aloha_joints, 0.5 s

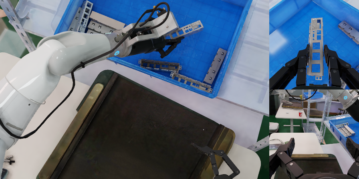R joints 65 -33 -23 73 -38 -83 7, 392 -72 530, 23 97 -11, 97 -22 14, 99. L joints -104 70 56 -45 105 52 -58, 770 56 434, 71 -44 -55, -65 -72 -25, 29. Camera 223 -41 1285, 36 16 -92, 40 -92 0
[-1.817, 1.219, 0.983, -0.791, 1.828, 0.911, -1.012, 0.29, 1.127, -0.569, -0.409, 1.272, -0.655, -1.451, 0.122, 1.00]

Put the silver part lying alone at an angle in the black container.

[-1.859, 1.188, 1.026, -0.920, 1.887, 0.991, -1.215, 0.22, 1.127, -0.569, -0.409, 1.272, -0.655, -1.451, 0.122, 1.00]
